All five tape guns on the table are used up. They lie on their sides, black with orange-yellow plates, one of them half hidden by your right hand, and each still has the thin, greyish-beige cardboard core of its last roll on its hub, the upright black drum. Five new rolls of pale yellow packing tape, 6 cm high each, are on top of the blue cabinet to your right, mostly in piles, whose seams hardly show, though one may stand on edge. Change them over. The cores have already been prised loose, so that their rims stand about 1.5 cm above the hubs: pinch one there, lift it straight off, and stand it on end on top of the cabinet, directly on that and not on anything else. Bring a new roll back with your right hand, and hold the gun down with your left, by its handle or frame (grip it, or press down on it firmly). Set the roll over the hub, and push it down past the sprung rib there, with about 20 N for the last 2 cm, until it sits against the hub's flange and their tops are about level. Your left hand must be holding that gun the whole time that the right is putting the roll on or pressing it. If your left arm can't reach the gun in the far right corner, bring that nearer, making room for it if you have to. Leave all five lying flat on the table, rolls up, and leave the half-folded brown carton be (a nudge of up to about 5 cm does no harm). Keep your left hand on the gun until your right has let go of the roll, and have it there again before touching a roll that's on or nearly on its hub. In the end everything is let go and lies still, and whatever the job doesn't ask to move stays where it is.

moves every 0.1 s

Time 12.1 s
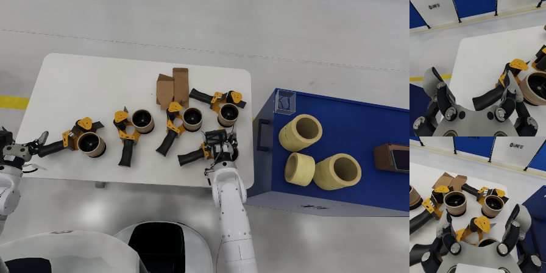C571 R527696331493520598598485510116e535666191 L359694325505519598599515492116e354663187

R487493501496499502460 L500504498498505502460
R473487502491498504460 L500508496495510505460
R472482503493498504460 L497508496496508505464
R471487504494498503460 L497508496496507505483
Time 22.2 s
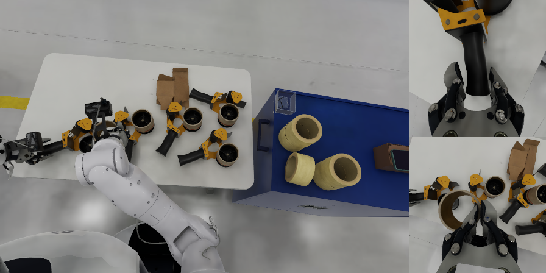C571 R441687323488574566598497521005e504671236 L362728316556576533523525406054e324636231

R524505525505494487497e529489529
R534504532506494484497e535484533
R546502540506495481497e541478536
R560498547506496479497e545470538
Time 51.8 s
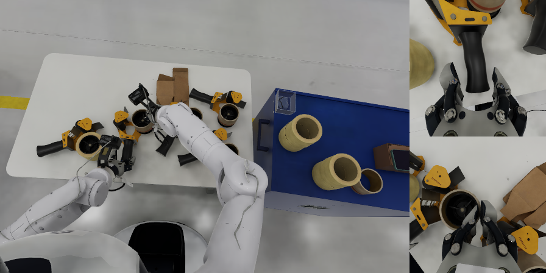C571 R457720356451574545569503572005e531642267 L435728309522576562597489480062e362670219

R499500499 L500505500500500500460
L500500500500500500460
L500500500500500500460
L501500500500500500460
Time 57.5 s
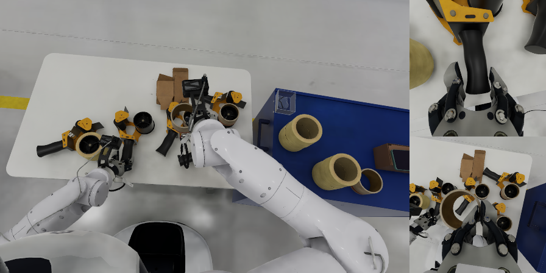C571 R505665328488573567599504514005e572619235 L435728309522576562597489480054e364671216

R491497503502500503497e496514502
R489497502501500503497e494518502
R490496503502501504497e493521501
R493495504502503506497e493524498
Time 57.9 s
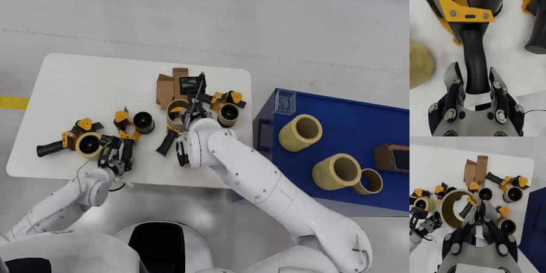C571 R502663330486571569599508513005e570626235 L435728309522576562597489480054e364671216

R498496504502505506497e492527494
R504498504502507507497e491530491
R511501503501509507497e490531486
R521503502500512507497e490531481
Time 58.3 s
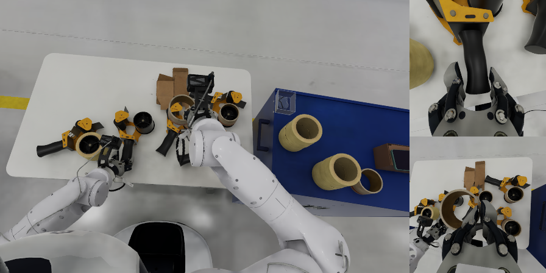C571 R506662332488567573599516502005e566637231 L435728309522576562597489480054e364671216

R530506500499514507497e489530476
R541511496498516507497e489529470
R551516492498519506497e489527465
R561520486497521504497e489523462
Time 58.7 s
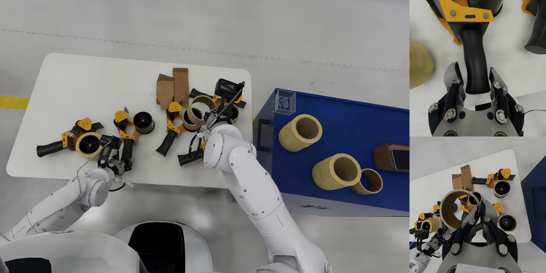C571 R524667329501567574595523478005e561648219 L435728309522576562597489480054e364671216

R568524478495522503497e489519459
R574526471494523501497e488515457
R577526463494524499497e488510456
R577525455493524498497e489505455
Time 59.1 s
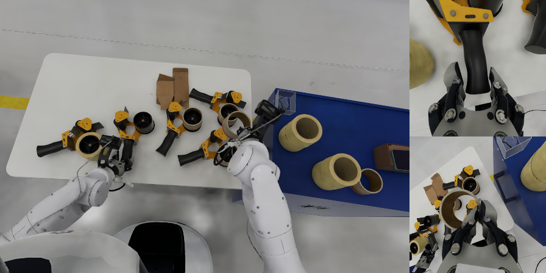C571 R553676315524573565582521447005e556654203 L435728309522576562597489480054e364671216

R575523449493523497497e489501456
R572518445493521496497e490498458
R565514444493519495497e491495462
R558509446493517495497e492493467
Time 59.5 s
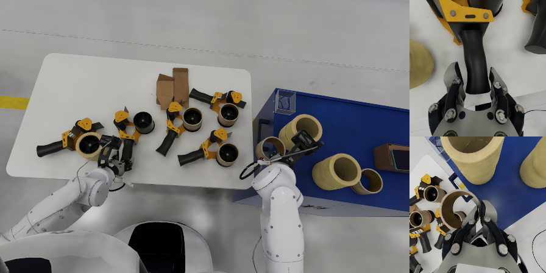C571 R580682292544576548564510424005e552653187 L435728309522576562597489480054e364671216

R548505450494515495497e493493472
R539502458495512495497e494493478
R527501468496509497497e495494484
R516500481498505498497e497497491
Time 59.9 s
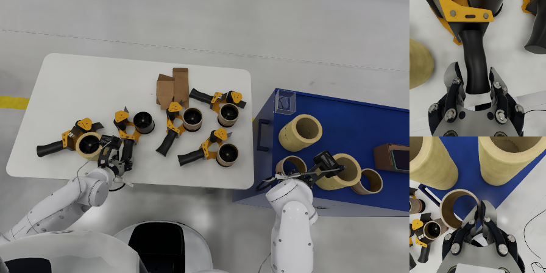C571 R593683277555576535552502415005e549650179 L435728309522576562597489480054e364671216

R506500492e499499496
R501501498
hold
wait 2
R500508499
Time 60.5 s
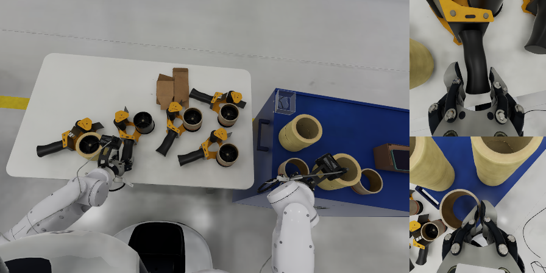C571 R594683275556575535551501414005e548650178 L435728309522576562597489480054e364671216

R500516498499501500497
R500519498
R500515500e479520505
R500509500500500500521e481518504
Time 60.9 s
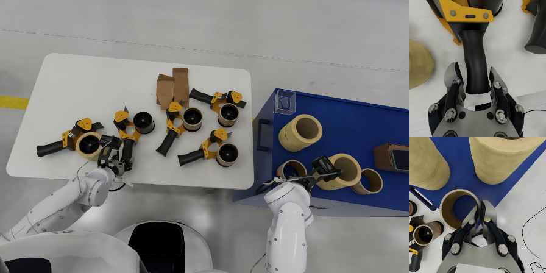C571 R595689275557575533551500414006e544654179 L435728309522576562597489480054e364671216

R497505500501500502521
R499501500500500501516
hold
hold
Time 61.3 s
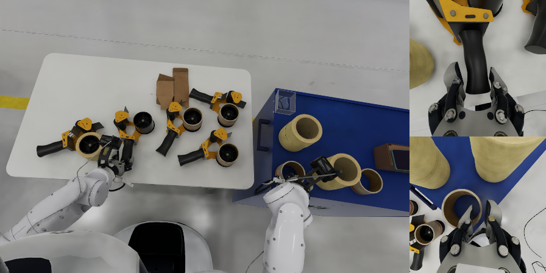C571 R594689275556576534551501414024e543656179 L435728309522576562597489480054e364671216

hold
hold
R502481500501500498512
R503462500502500497512
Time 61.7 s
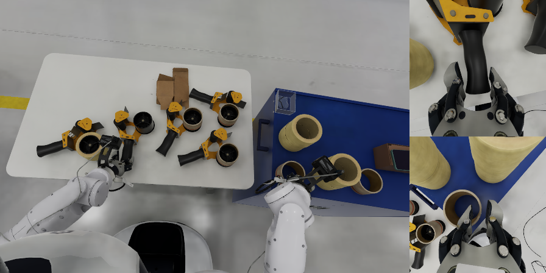C571 R594685275556575534550501414031e544655179 L435728309522576562597489480054e364671216

R514449498505501494508
R524448494506502492500e499501500
R529462492504502494500e495505502
R531475492504502497500
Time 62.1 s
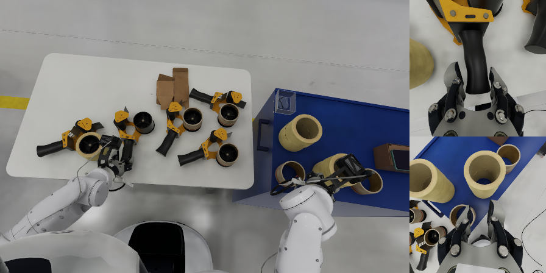C571 R604668273563568537549502413035e545654180 L435728309522576562597489480054e364671216

R532482491503502498500
R522489494
R524494499500501501500
R530496503499500503500
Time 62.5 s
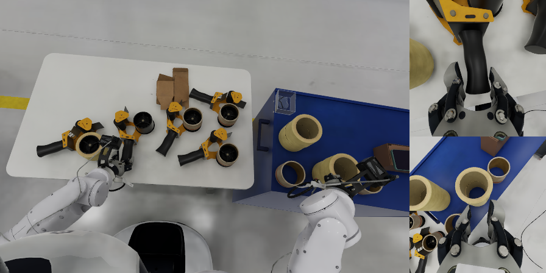C571 R614664271564568537548503413035e547654181 L435728309522576562597489480054e364671216

R533494502500501503500e521487509
R525496502500501503500e518485504
R521499502499501503500
R517502503499501503500
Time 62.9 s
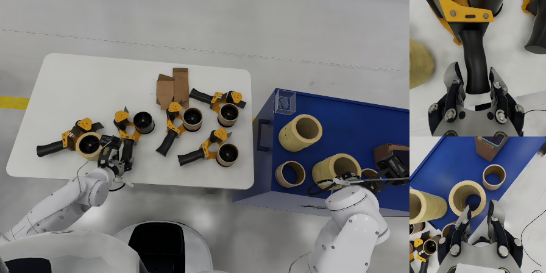C571 R624663272561571536547505412035e554649184 L435728309522576562597489480054e364671216

R514502503499501503500
R511502503e512488502
R509501503499500502500e511486499
R508502501
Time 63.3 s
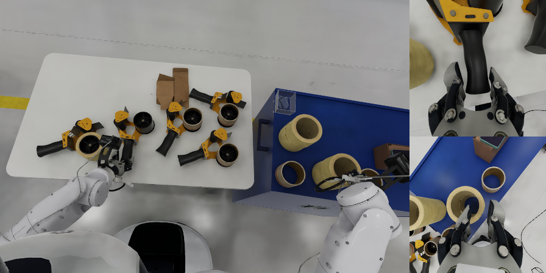C571 R628664273559573535547505412035e558646186 L435728309522576562597489480054e364671216

R508501501499500502500
R507502502
R507501502500500502500
R504501502e507490498
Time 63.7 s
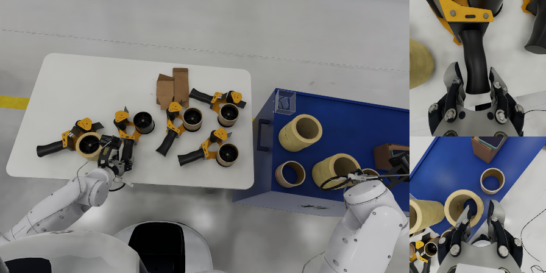C571 R631665273557575535546506412035e559644187 L435728309522576562597489480054e364671216

R502500501e506490496
R502500499
hold
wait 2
R499514501
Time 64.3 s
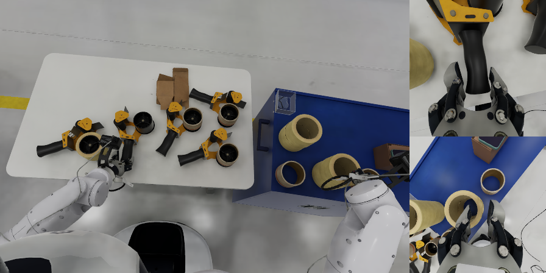C571 R631665274557574535547506412035e560643186 L435728309522576562597489480054e364671216

R499528502
R497534500
R497530500
R498517500500500500465
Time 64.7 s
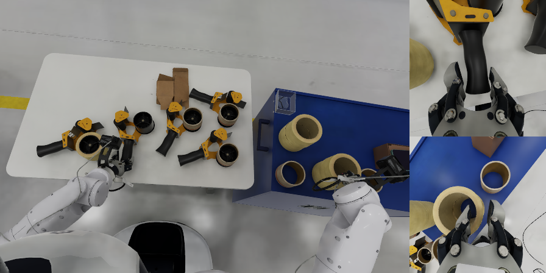C571 R631676274557574535546506411029e557646186 L435728309522576562597489480054e364671216

R498507500499500500465
R500501501500500500477
R500500501500500500486
R500500500500500500486
R499500500500500500486
R498487501500499500490
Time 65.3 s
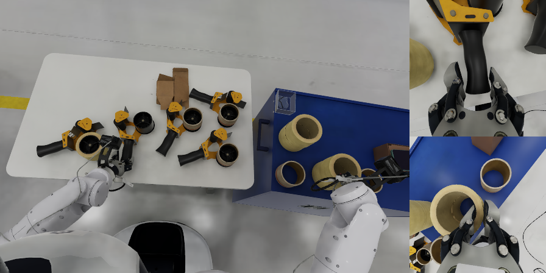C571 R630676274557575534546506411016e557646186 L435728309522576562597489480054e364671216

R497474501
R488462508501494499490
R477459513501489499490
R468462516500486499490
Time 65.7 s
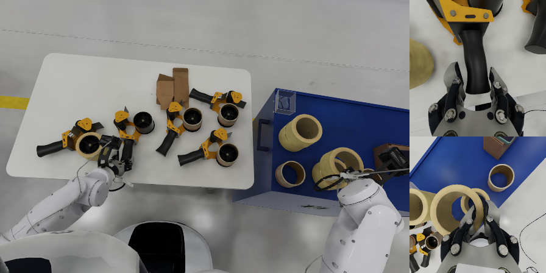C571 R624664277552575540555506417016e560642185 L435728309522576562597489480054e364671216

R464465517501486499490e509483496
R465472516501487499490e509482495
R470477513500489499490
R475481511500491499490
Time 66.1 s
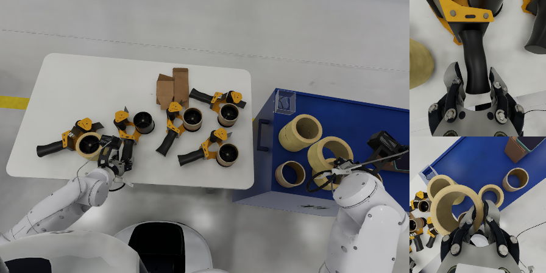C571 R611654284545575548568506427016e563637184 L435728309522576562597489480054e364671216

R474481513501491499490
R474482512501491499490e507487501
R477483511500492499490e508485500
R485487507500494499490
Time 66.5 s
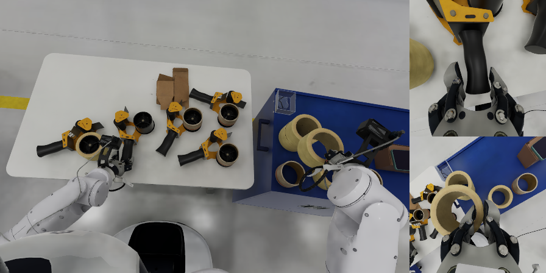C571 R601648289539575553576506436016e565633185 L435728309522576562597489480054e364671216

R487490506500495500490
R489491505501496500490
R490491505501496499490
R492492504501497499490e504491499
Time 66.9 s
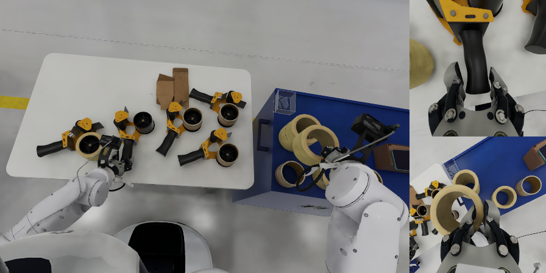C571 R597646291536575555580506440016e566632186 L435728309522576562597489480054e364671216

R493493504500497500490e504490499
R495494503
R494495503500498500490
R494494503
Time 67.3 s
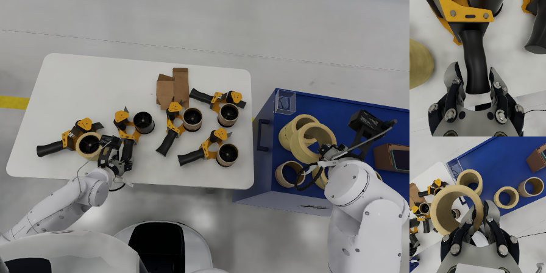C571 R595644292535575556581506442016e567630186 L435728309522576562597489480054e364671216

R495495503501498499490
R498496502
R499497501
R499498500
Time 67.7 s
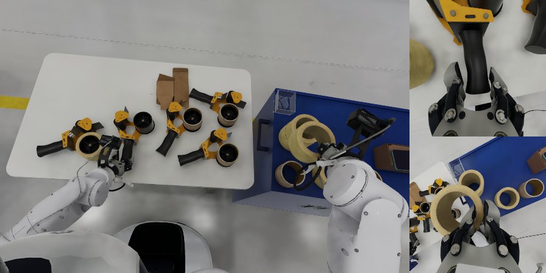C571 R594643292534575557582505443016e568629186 L435728309522576562597489480054e364671216

R500498500
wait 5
R499501501e500500501
R498503502500500501490e500502502
R497507504500499503490e499504503
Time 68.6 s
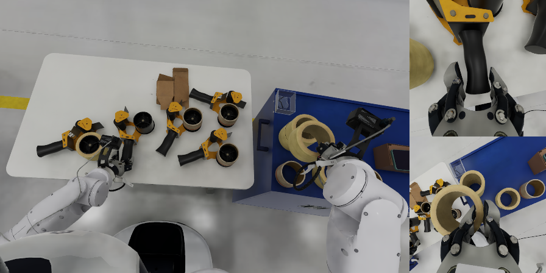C571 R593643293533575558583506444016e567630187 L435728309522576562597489480054e364671216

R495512505500498504490e499506504
R494516507500498504490e498508505
R490519510499497505490e498510507
R487521513500496506490e497512509
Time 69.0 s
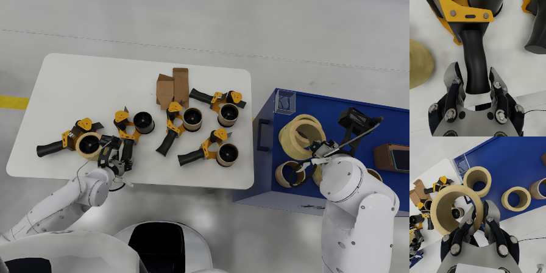C571 R590650297526576559584512447016e567634189 L435728309522576562597489480054e364671216

R484524515500496507490e496513510
R481526517500495508490e496515511
R476527520500494508490e495516513
R471528523501493508490e494517515
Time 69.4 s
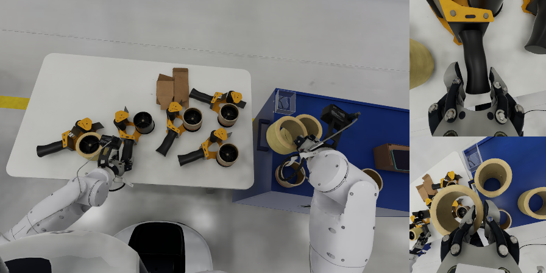C571 R582660305514578562586521454016e565640194 L435728309522576562597489480054e364671216

R465528525501491509490e494517517
R460527527501491509490e493517520
R456526529501490509490e493516523
R449524531502488509490e492516525
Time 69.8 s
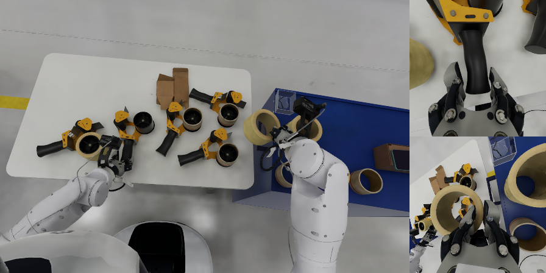C571 R566670317496576564588533467016e563646202 L435728309522576562597489480054e364671216

R444522532502488509490e491515527
R439519531502487508490e491513529
R434516531502486508490e491511531
R430512530503485507490e490509533
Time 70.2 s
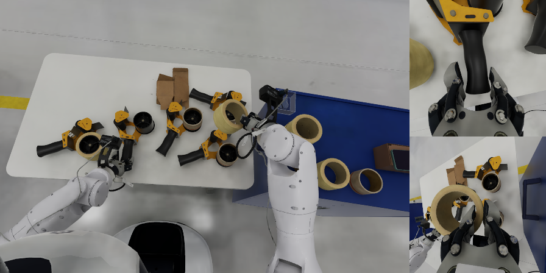C571 R542677331475572565589544485016e559651214 L435728309522576562597489480054e364671216

R428509528503484506490e489507534
R425506525503483505490e489504536
R424503522503483504490e489501536
R424501518504483502490e489499537
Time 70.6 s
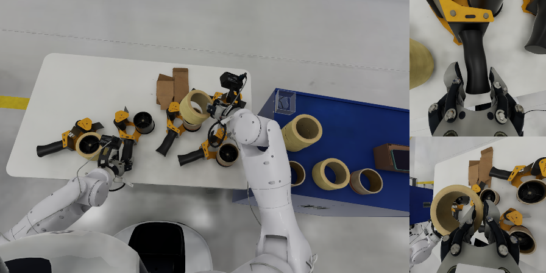C571 R512679342456566561586550508016e556652228 L435728309522576562597489480054e364671216

R426500515504483501490e489496536
R428499511504483500490e489493536
R432498508504484499490e489490535
R436499504504484498490e489487534
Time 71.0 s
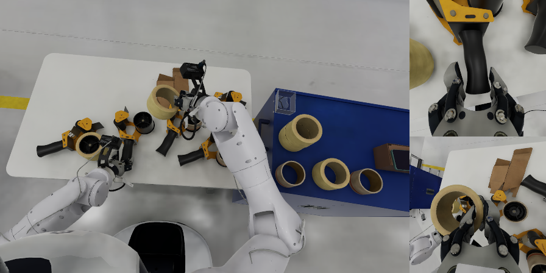C571 R484678348443563553582548531016e551649243 L435728309522576562597489480054e364671216

R442500502505484496490e489484533
R449502500505485495490e490482531
R455503500505486494490e490480530
R462504500505487493490e490478528
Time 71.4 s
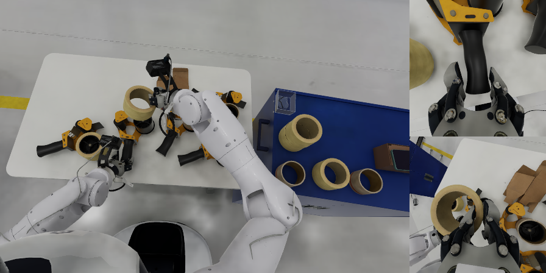C571 R464679350437563545577540551016e548642255 L435728309522576562597489480054e364671216

R468505500505488492490e490477526
R475506500505490492490e491477523
R482506501504491491490e492476521
R488507502504492491490e492476519
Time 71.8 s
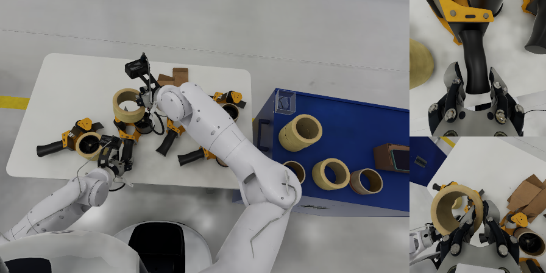C571 R454680351439568540572528563016e545633264 L435728309522576562597489480054e364671216

R493506505505492491490e493476516
R498507506505493491490e494477514
R501505507504495492490e495478512
R504504507504496493490e495480510
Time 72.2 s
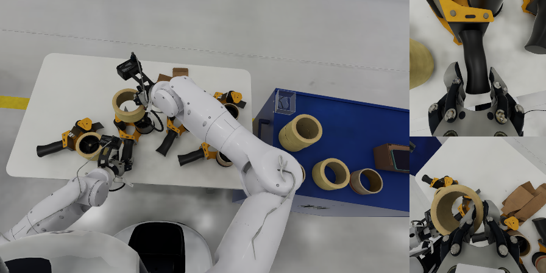C571 R453682353443572539569516571016e543624270 L435728309522576562597489480054e364671216

R506504508504497493490e496482508
R507504508503497493490e496484507
R506502506502498495490e497487505
R506501506502499496490e498489504
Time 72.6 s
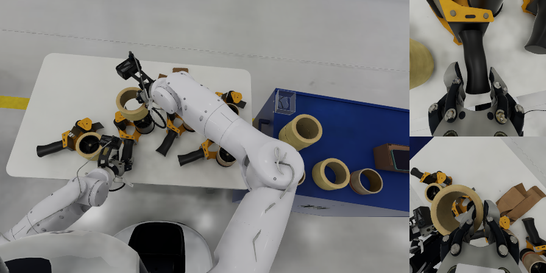C571 R456683356447575540567507574016e541618272 L435728309522576562597489480054e364671216

R506502504502499497490e499492503
R504501503e499495501
R502501501e499498501
hold
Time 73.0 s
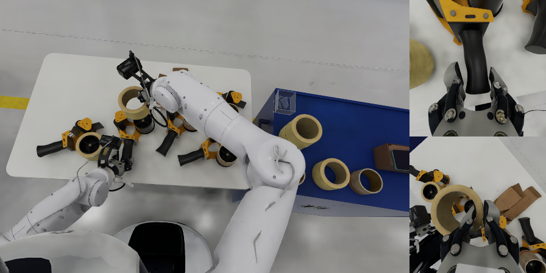C571 R457683357448575541567505574016e541617273 L435728309522576562597489480054e364671216

hold
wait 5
R501513500
R501525500
R501534498
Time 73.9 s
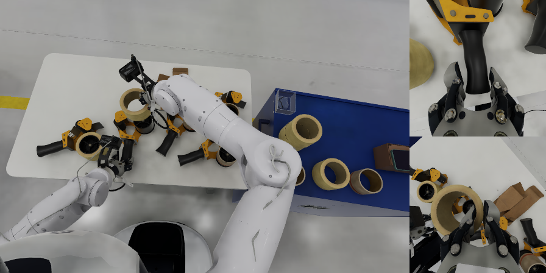C571 R457689357448575542567505574016e540619273 L435728309522576562597489480054e364671216

R501530498499500498490
R501524498
R500518499
R500516499
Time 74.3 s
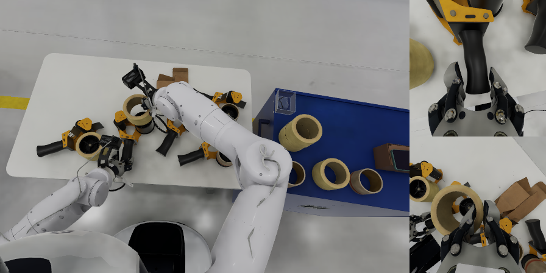C571 R457697357450576541567504574016e538622273 L435728309522576562597489480054e364671216

R500513499
R500511498
R500510499
R500509499
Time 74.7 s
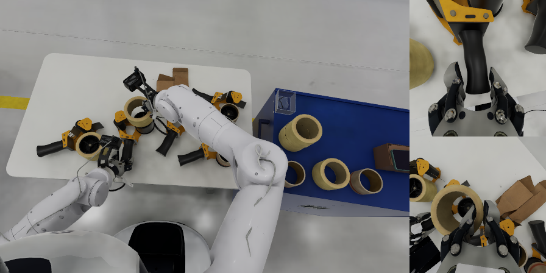C571 R457701357450576541567505574016e537624274 L435728309522576562597489480054e364671216

R501509499
R501509498
R500507498
R500504499
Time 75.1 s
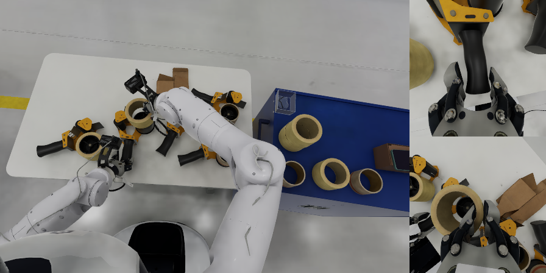C571 R457704357450576541567505574016e536625273 L435728309522576562597489480054e364671216

hold
hold
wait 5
R498511499
R497521499
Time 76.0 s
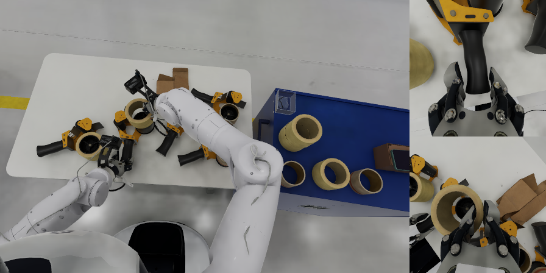C571 R457706357449576541567504574016e535626274 L435728309522576562597489480054e364671216

R498525497
R500521499
R500523500
R501527500
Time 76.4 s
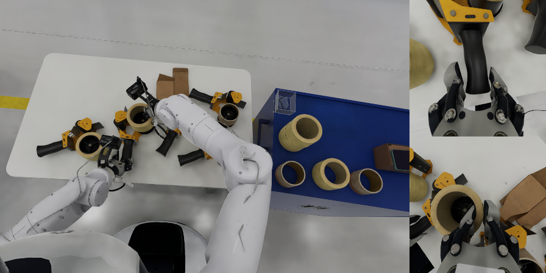C571 R456715357449576541567504574016e531630274 L435728309522576562597489480054e364671216

R501519498499500500518
R501507499499500500518
R500500500500500500514
hold
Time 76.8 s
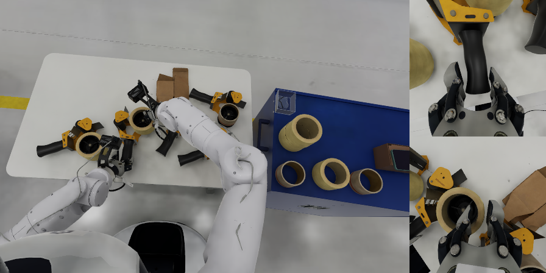C571 R456718356449576541566505575032e530632273 L435728309522576562597489480054e364671216

hold
hold
hold
R497488496501501499540
R492476493503502498540
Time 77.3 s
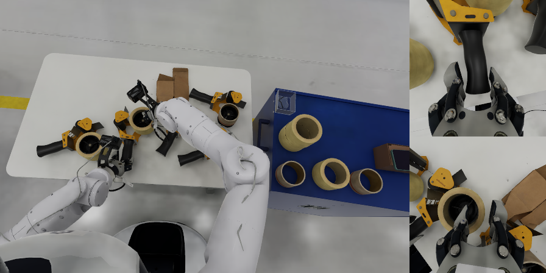C571 R456716356451576542568503573053e531631273 L435728309522576562597489480054e364671216

R481482486506502497537
R477495483507502496517
R478504480505501497507
R487510488
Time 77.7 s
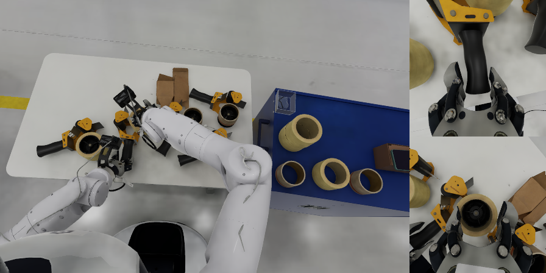C571 R449713351456574551571494570080e531631273 L435728309522576562597489480054e364671216

R495515494
R501513499
R501511499
R500510499
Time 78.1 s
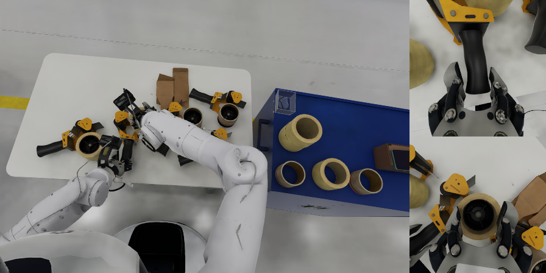C571 R448716351456574551571493570080e530633273 L435728309522576562597489480054e364671216

R500511498
R501512497
R501512497
R501513496
